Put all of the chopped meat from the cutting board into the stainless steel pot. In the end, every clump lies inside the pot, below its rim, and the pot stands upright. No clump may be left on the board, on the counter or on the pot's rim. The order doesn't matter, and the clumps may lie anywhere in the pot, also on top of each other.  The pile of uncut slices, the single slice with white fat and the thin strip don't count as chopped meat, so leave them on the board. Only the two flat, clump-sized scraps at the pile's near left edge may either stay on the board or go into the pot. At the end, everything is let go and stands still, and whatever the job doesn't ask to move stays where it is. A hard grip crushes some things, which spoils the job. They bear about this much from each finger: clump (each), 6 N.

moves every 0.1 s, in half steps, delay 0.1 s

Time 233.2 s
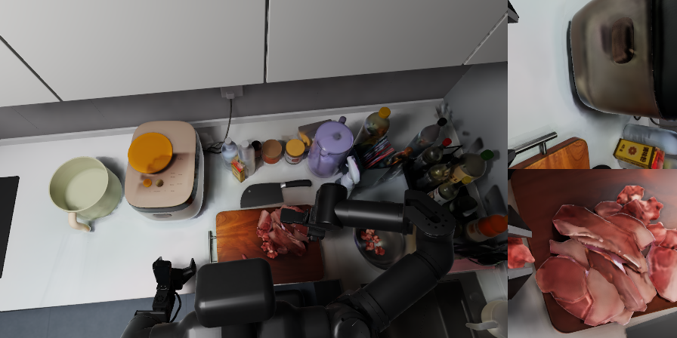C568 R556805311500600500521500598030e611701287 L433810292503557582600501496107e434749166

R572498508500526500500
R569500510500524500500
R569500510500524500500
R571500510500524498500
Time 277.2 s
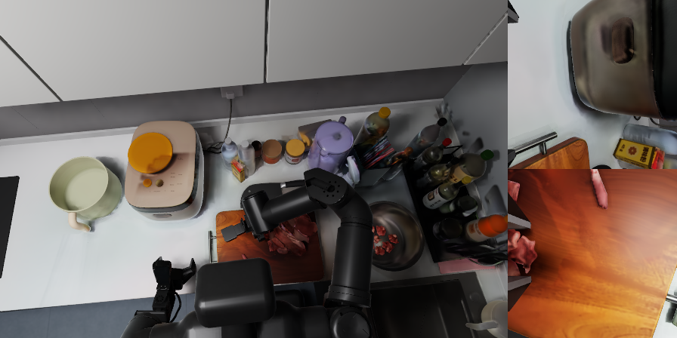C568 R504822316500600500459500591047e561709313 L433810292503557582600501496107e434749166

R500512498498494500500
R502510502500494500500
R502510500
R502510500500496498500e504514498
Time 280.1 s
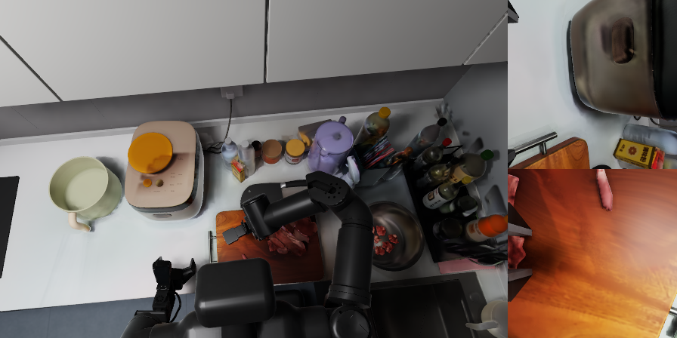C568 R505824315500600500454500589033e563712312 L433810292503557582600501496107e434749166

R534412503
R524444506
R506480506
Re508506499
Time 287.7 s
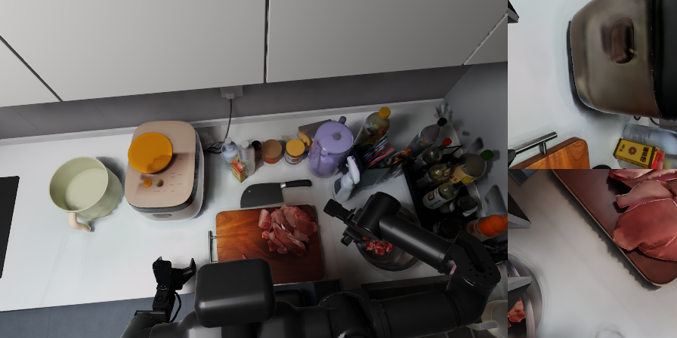C568 R585806309499600501555500584048e625702262 L433810292503557582600501496107e434749166

R432502503498476498500
R432502503500474500500
R430502502500474500500
R430502498498474500500
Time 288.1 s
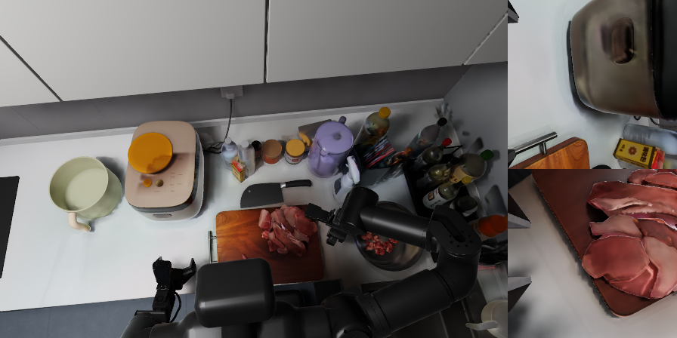C568 R571806310500600500540500592048e618696277 L433810292503557582600501496107e434749166

R430502502500474500500
R430502502500474500489
R428502500500474500489
R428502502500476500493
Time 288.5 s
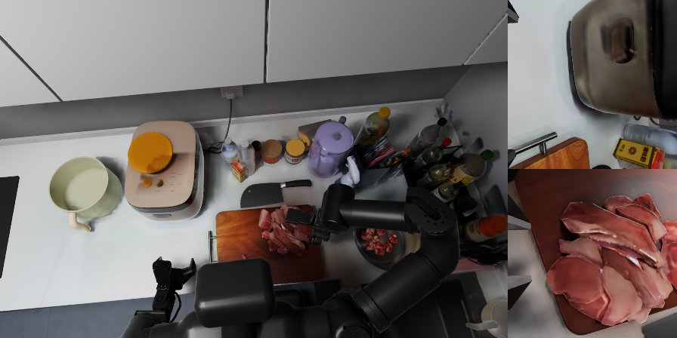C568 R557806310500600500523500597043e608693289 L433810292503557582600501496107e434749166

R430502502500476500500
R429502504500476500500
R428502502500476500500
R428504502500478500500
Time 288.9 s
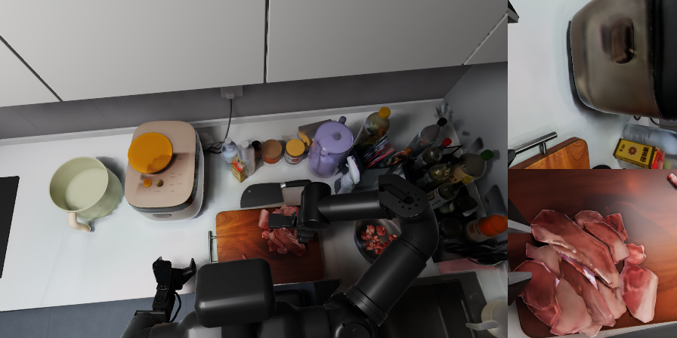C568 R543807311500600500506500600039e596693299 L433810292503557582600501496107e434749166

R428506502500478500500
R430512502500478500500
R430516502500480500500
R432524501500482500500
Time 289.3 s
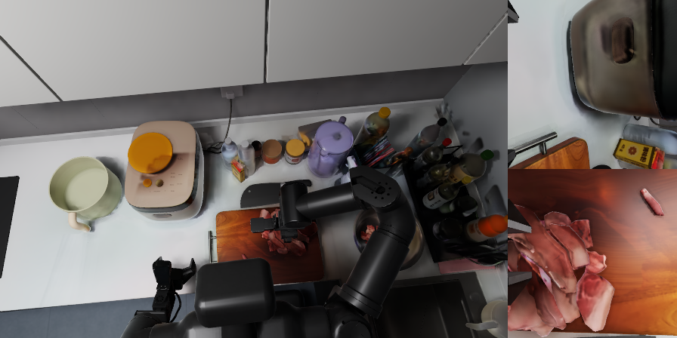C568 R529808311500600500491500600039e583694307 L433810292503557582600501496107e434749166

R434528501500482500500
R442532499498488500500
R452530500500492500500
R464528499500494500500
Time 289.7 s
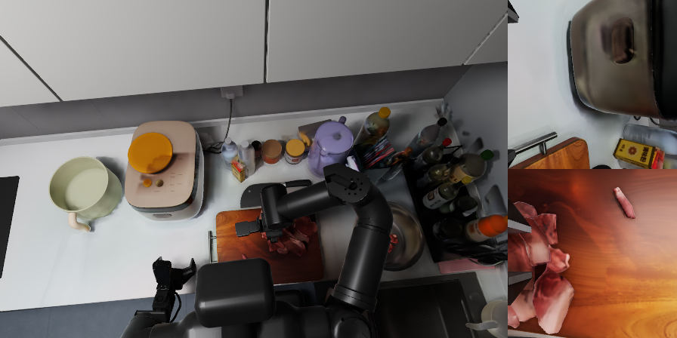C568 R517814312500600500481500598039e571698312 L433810292503557582600501496107e434749166

R478516498
R484514499
R482514501
R482516499
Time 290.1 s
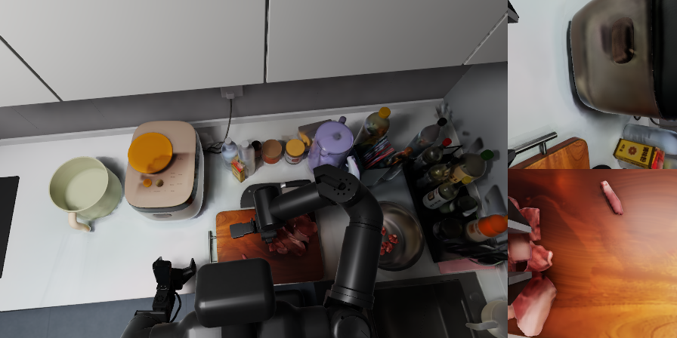C568 R513818312501600500479500598039e566702313 L433810292503557582600501496107e434749166

R484512499e496522500
R488510499e498520500
R490510497
R492508499
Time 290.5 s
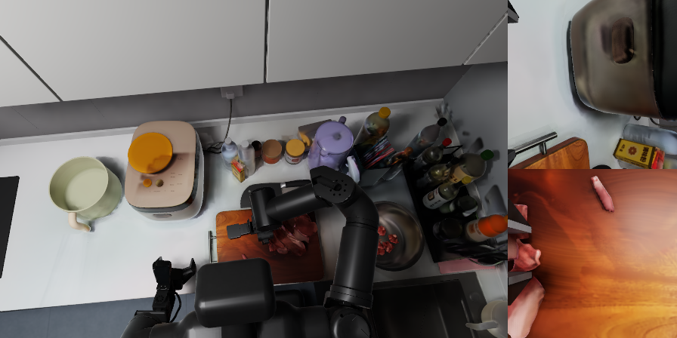C568 R510820312500600500479500598039e564705313 L433810292503557582600501496107e434749166

R490506499
R490506501
R490506501
R494504500
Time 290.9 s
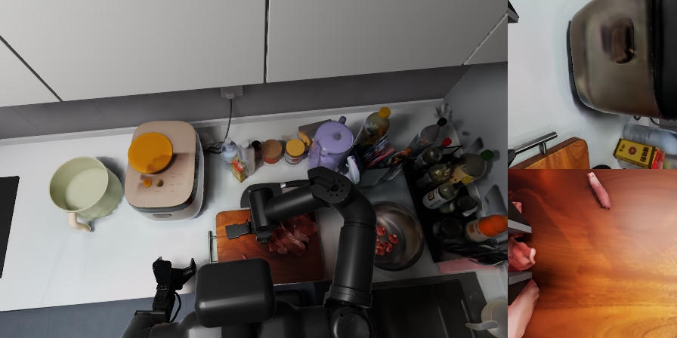C568 R509822312501600500479500598039e563707313 L433810292503557582600501496107e434749166

R496502498e506508498
Re506508498
hold
hold
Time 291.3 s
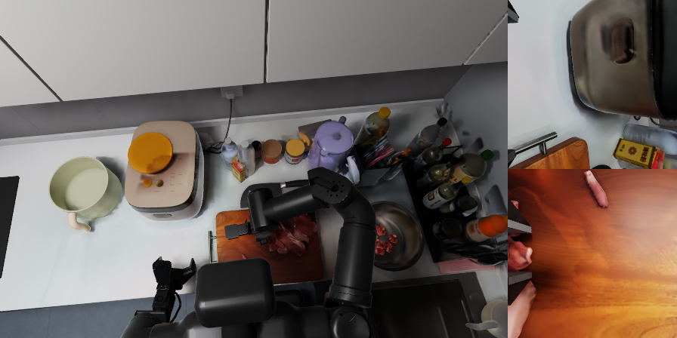C568 R509822312500600500479500598039e563708313 L433810292503557582600501496107e434749166

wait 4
R500504500
R500508500
R502510500
R502510500
R502512500
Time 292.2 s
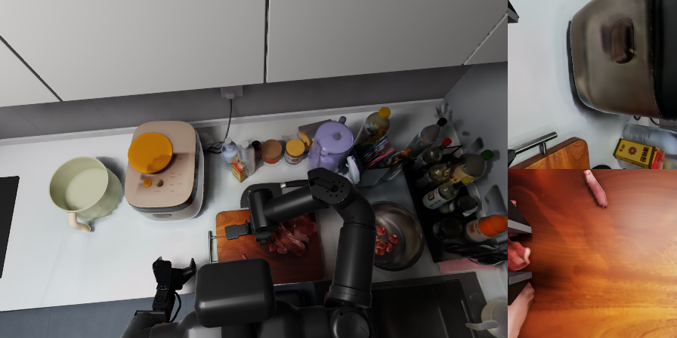C568 R509823312500600500479500598039e563709313 L433810292503557582600501496107e434749166

R502510500
R502510498e506516498
R500512498e506518496
R498512498
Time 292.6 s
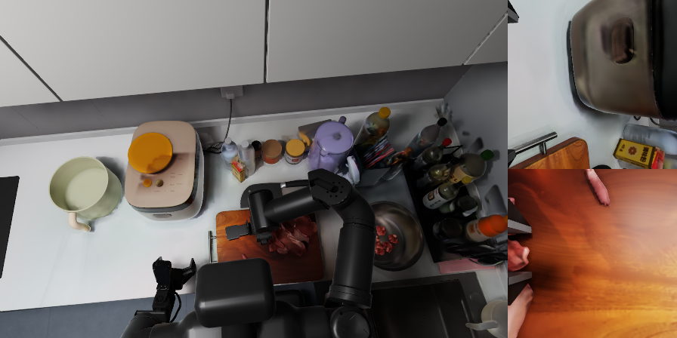C568 R509825312500600500479500598039e563711313 L433810292503557582600501496107e434749166

R500510500
R500510502
R498512500
R500512498
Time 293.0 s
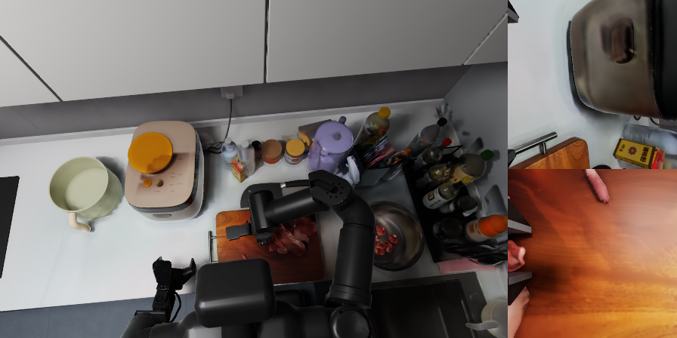C568 R509827312500600500479500598039e563713312 L433810292503557582600501496107e434749166

R500512498
R500512500
R500510500
R500506496e508514497
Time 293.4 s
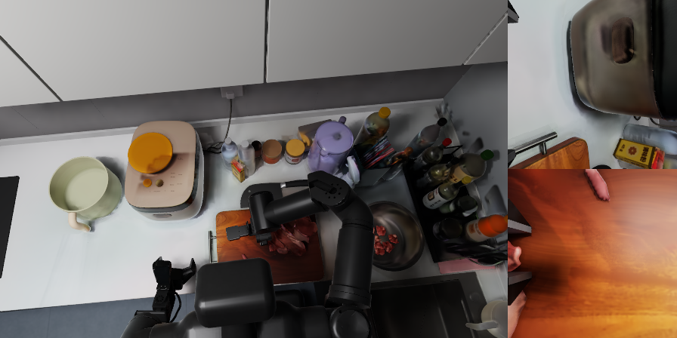C568 R509829312500600500479500598039e563714312 L433810292503557582600501496107e434749166

R501502492e510514497
R499500488
R499500492
R500502494
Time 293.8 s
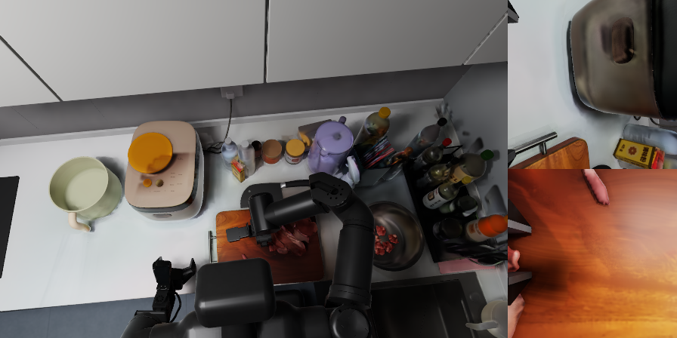C568 R509829311500600500479500598039e564716312 L433810292503557582600501496107e434749166

R503502492
R503500492
R503500492
R503500492
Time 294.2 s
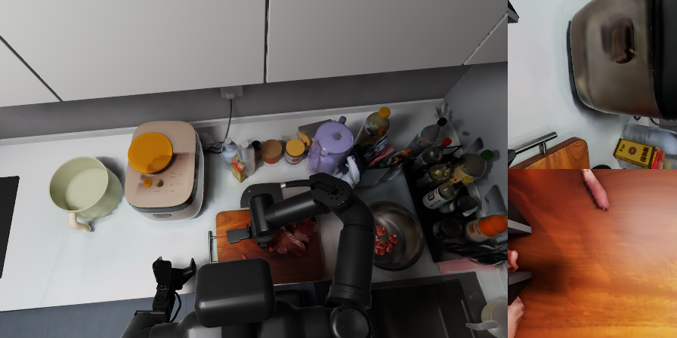C568 R509829310500600500479500598039e564716312 L433810292503557582600501496107e434749166

R503502490
R503502492
R502502496
hold
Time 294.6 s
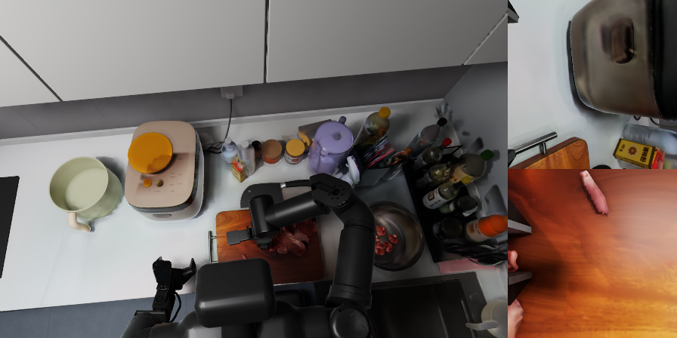C568 R509829309500600500479500598039e565716311 L433810292503557582600501496107e434749166

hold
R502482500500512500500
R502464502500522500500
R501468508500530500500
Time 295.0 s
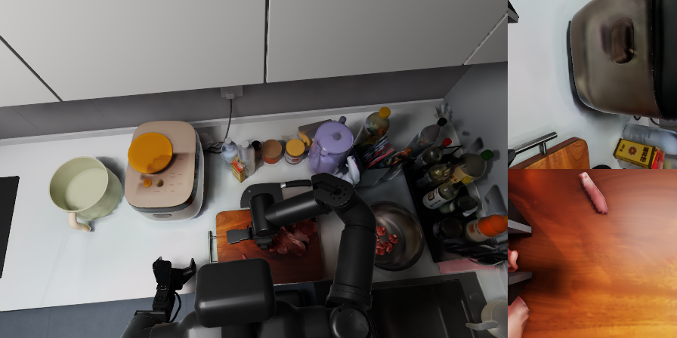C568 R510827308501600500485500599039e566716311 L433810292503557582600501496107e434749166

R501478514500534502500
R503488514500528502500
R503494512502518500500
R503498510502514500500
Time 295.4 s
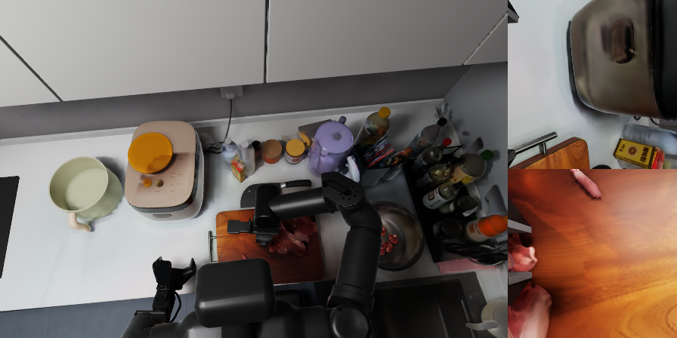C568 R511822310500600500505500600039e570717310 L433810292503557582600501496107e434749166

R503498510500514500500
R505498512500514500500
R501498510500510500500
R502500506
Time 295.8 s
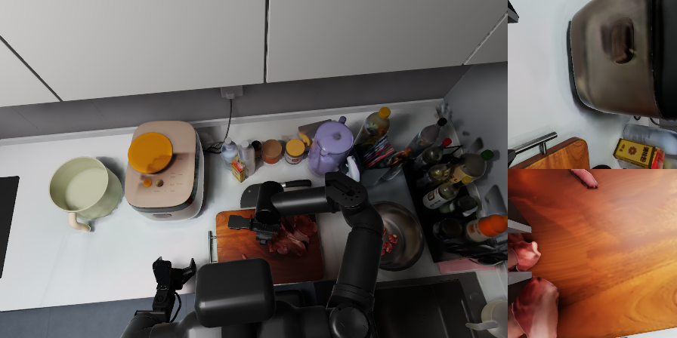C568 R512822312500600499514500599039e571718310 L433810292503557582600501496107e434749166

hold
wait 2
R500504504
R500508504502504500500
R500510500500506500500
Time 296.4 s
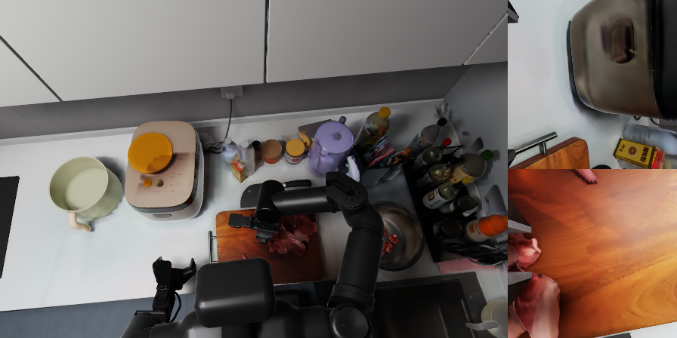C568 R512822312500600500516500599039e571718310 L433810292503557582600501496107e434749166

R500510500500506500500
R500510502
R500510502500504502500
R500510500
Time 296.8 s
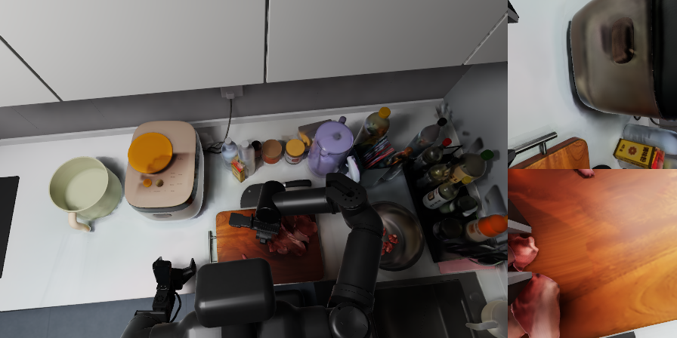C568 R512824313500600500519500598039e572720309 L433810292503557582600501496107e434749166

R502510500
R502510498
R502512498
R500512498
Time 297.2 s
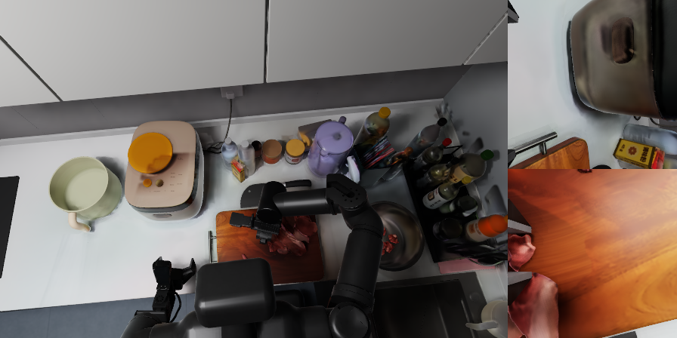C568 R512826313499600500520500598039e572721309 L433810292503557582600501496107e434749166

R500510498
R498510498
R498510498
R498510498
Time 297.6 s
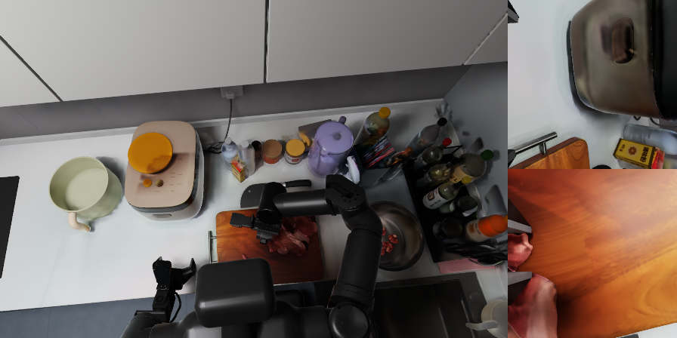C568 R512828313500600500520500598039e572722309 L433810292503557582600501496107e434749166

R498508496
R500504496
hold
hold
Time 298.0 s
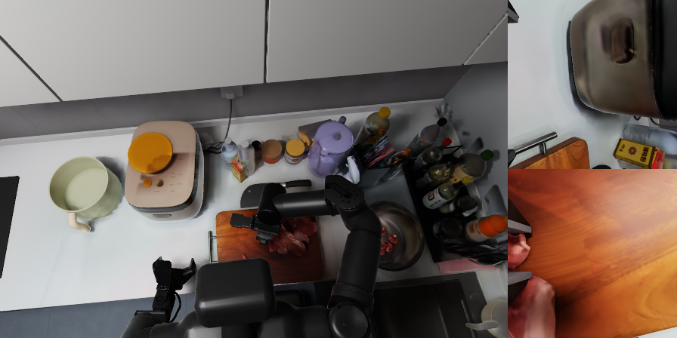C568 R512829313500600500520500598039e571722309 L433810292503557582600501496107e434749166

hold
R498502500500500500490
R498500500500500500490
R498500500500500500493
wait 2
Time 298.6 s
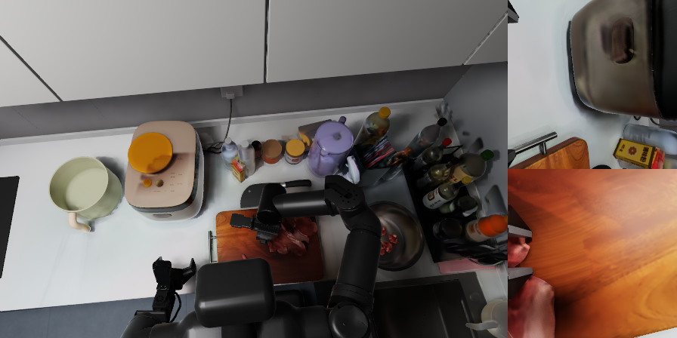C568 R512829313500600500520500598030e571722309 L433810292503557582600501496107e434749166

hold
R496500500
R492500499
R488498499
R486498499
R486476499
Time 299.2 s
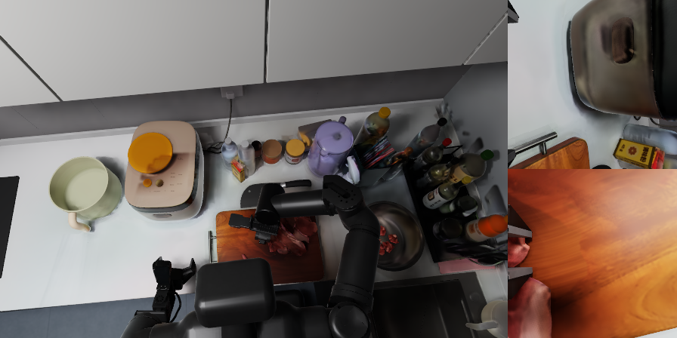C568 R511829313500600500520500598030e570722309 L433810292503557582600501496107e434749166

R490454501
R496442506
R503444508
R524440506
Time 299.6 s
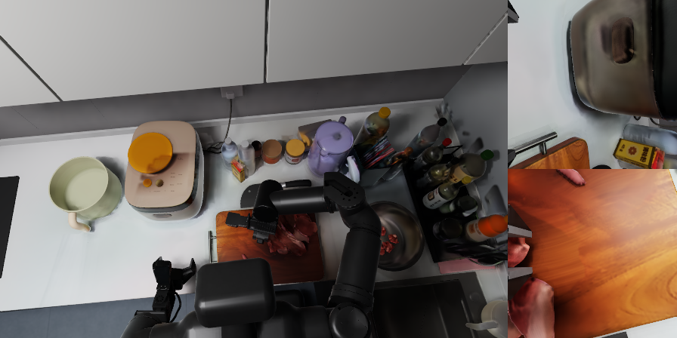C568 R509821312500600499520501598030e571718310 L433810292503557582600501496107e434749166

R542434505
R531458509
R509484509
R500496500
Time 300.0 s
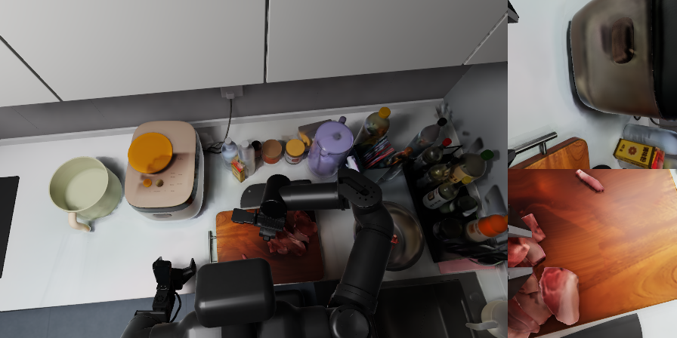C568 R515811312500600500521500598030e577713309 L433810292503557582600501496107e434749166

hold
hold
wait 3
R528490500
R556480498500504500500
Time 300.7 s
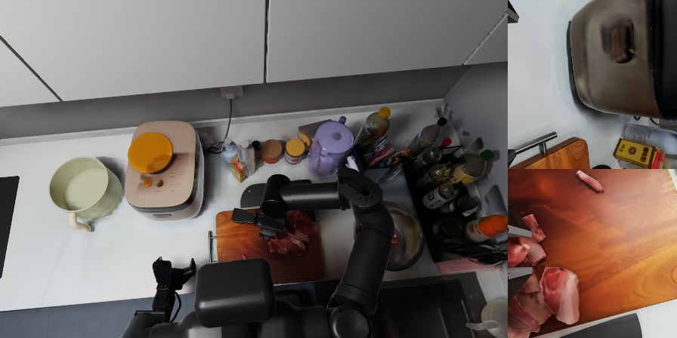C568 R516811312500600500520500598030e579712309 L433810292503557582600501496107e434749166

R566476497
R569482495500506500500
R571486496500508500500
R571490496498508498500e557474468
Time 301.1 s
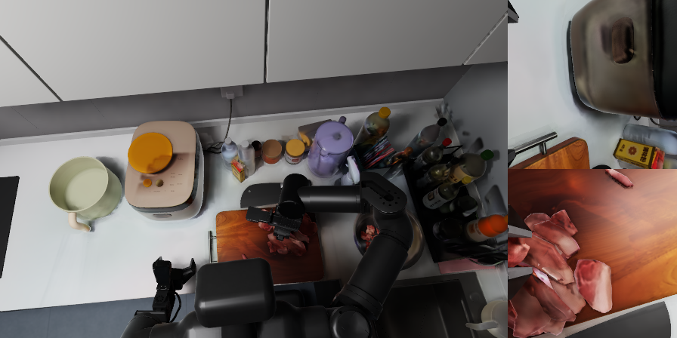C568 R529807312499600500524500597030e591708304 L433810292503557582600501496107e434749166

R569492495498510498500e553476466
R573494496500510500500
R571498494500510500500
R571500492500510500500
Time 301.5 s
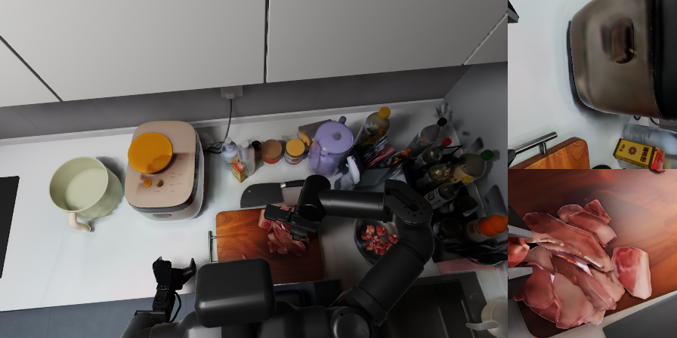C568 R543805312500600500530500595030e602705296 L433810292503557582600501496107e434749166

R571500494500512500500
R571500494498512500500
R571500494498512500500
R573500494500512500500
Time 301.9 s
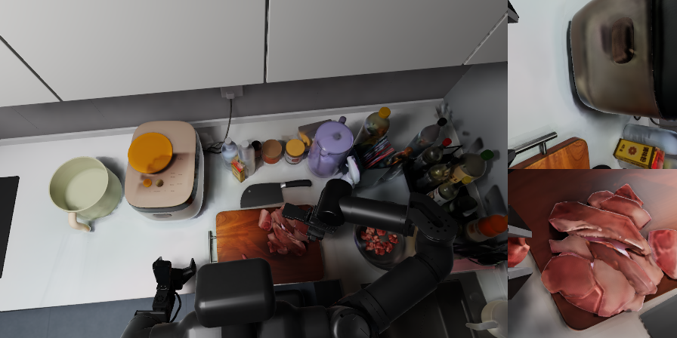C568 R557805311500600500537500593030e613704285 L433810292503557582600501496107e434749166

R569500491500512500500
R569500491498512500500e534492445
R571500492498512500500e531494442
R569498495500514500500
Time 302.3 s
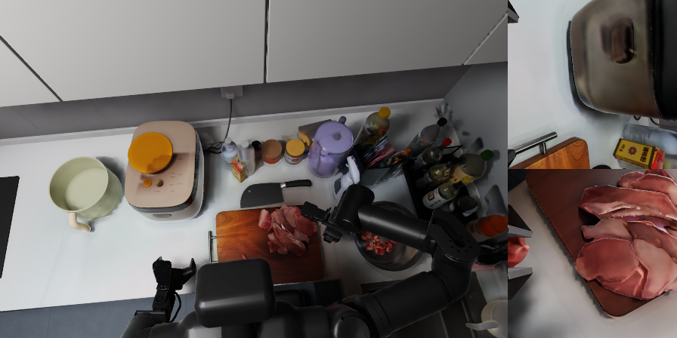C568 R572805310500600500544500590030e621704273 L433810292503557582600501496107e434749166

R567498493500514500500
R571500494500512500500
R567500491500512500500
R567502491498514502500
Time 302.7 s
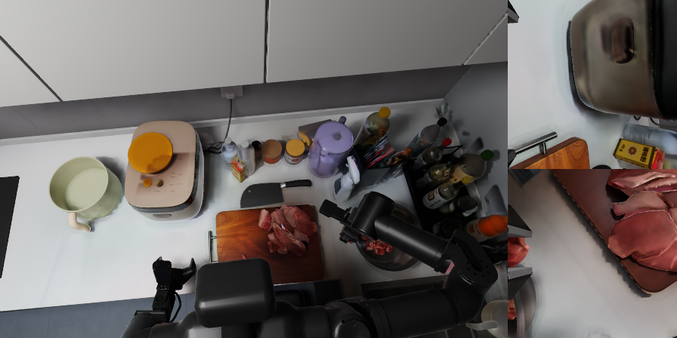C568 R586804310500600501552499585030e626705260 L433810292503557582600501496107e434749166

R569502491498514502500
R569502493500514500500
R569502493500512500500
R571500494500512500500
